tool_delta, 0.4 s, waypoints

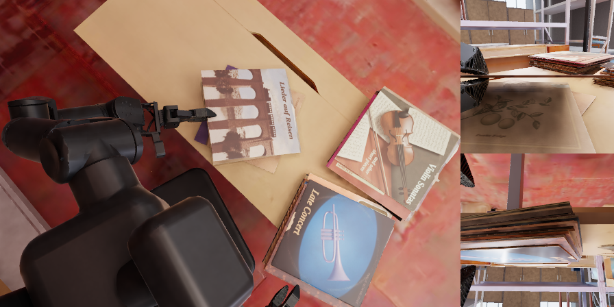R 220 1201 -238, 63 29 72, 20 -96 22, 95. L -58 1123 311, 95 27 14, -27 96 -4, 4. Camera 1232, 0 99 16, 100 0 0

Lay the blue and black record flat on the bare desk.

R498497505501499500499 L500496501501500500496
